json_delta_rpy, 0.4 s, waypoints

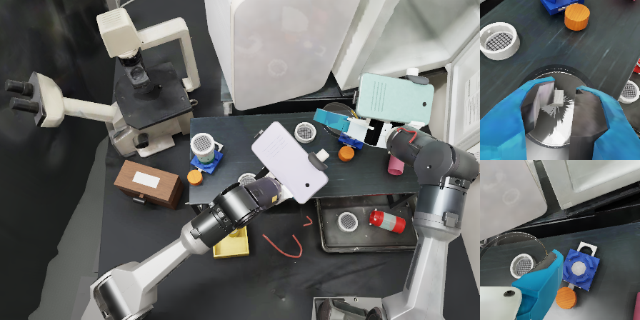R 419 -291 286, 73 13 -68, -5 -97 -23, 99. L 332 -216 174, 42 -61 -67, -82 -57 0, 23. Camera 57 -44 910, 40 -2 -92, -5 -100 0

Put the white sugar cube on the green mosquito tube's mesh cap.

{"right": {"position": {"x": 0.0, "y": 0.0, "z": -0.1}, "grip": 0.76}, "left": {"position": {"x": 1.2, "y": 1.7, "z": 0.4}, "grip": 0.12}}
